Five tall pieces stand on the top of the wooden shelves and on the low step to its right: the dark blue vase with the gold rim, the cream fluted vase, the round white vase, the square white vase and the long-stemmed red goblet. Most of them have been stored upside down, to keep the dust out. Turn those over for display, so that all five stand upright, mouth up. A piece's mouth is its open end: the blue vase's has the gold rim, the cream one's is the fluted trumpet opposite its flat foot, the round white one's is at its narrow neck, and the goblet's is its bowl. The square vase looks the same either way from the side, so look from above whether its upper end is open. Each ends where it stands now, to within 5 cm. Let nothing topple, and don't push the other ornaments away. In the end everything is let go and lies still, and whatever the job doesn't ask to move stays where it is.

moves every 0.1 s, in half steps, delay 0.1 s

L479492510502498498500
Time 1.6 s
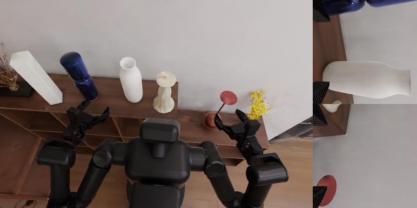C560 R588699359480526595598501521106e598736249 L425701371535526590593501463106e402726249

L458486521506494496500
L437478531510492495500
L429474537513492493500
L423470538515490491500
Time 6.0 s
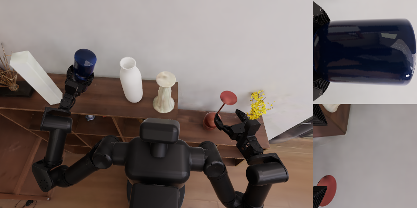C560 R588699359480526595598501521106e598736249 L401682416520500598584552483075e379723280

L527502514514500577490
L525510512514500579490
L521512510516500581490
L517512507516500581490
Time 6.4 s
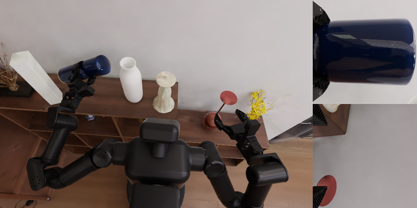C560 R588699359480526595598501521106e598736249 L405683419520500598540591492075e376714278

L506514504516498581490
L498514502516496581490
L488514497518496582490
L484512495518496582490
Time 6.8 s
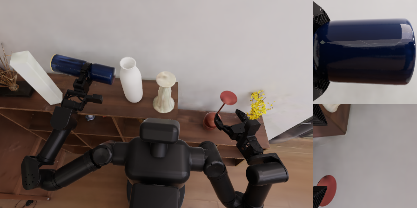C560 R588699359480526595598501521106e598736249 L407686420519501598480598503075e375706276

L475512492516494579490
L471508490516494577490
L469506490516496575490
L467504489516496575490
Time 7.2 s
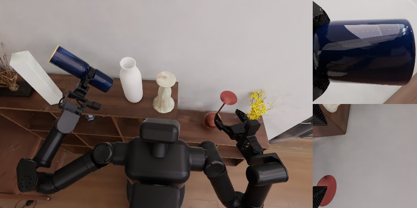C560 R588699359480526595598501521106e598736249 L404691418516501599428568511075e375701272

L465506487515496569490
L467510485511496563490
L471516488510496557490
L475516488508498551490
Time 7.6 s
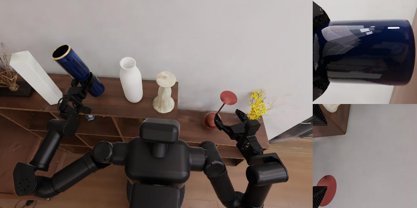C560 R588699359480526595598501521106e598736249 L398695415514501599404523513075e376697268

L483512491508500533490
L486506493506500521490
L494496498505500510490
L498488500
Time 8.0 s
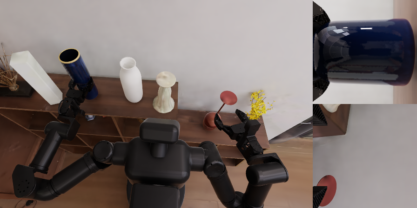C560 R588699359480526595598501521106e598736249 L395700414514503599401500514075e377696265

L500484500
L500484500
L500484500
L500484500
L500490500
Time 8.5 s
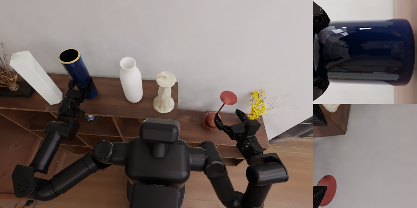C560 R588699359480526595598501521106e598736249 L395699414513502599401500513075e377696265

L500492500
L500494500
L500496500
hold
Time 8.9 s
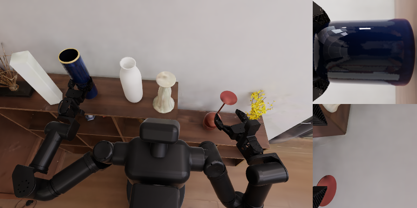C560 R588699359480526595598501521106e598736249 L395699414513501599401499513075e377696265

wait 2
L500506500
L500514500
L500526500
L500530500
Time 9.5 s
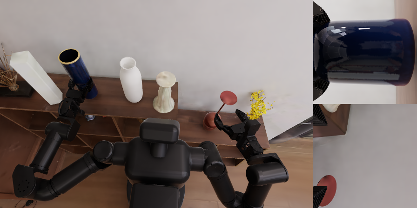C560 R588699359480526595598501521106e598736249 L395700414513500599401499513075e377696265

L500526500
L500520500
L500512500498500498531
L502508500498502498531
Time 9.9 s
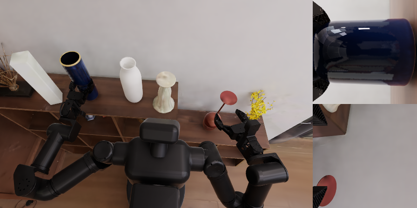C560 R588699359480526595598501521106e598736249 L394703413513500599401499513076e377696265

L502506500498502500528
L500512500496500500515
L498518500496498500505
L498522500
